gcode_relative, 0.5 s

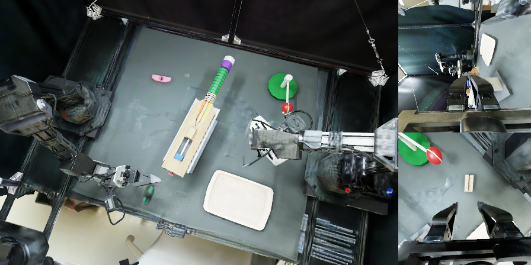R 33 -218 109, 26 -33 -90, -74 -68 3, 46. L -182 97 142, 7 -100 0, -1 0 -100, 0. Camera -204 -40 936, 24 7 -97, 26 -97 0

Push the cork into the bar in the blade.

T1 G91 G1 X10.6 Y-23.9 Z-22.2 A-2.7 B-4.5 C-2.7 S47.1
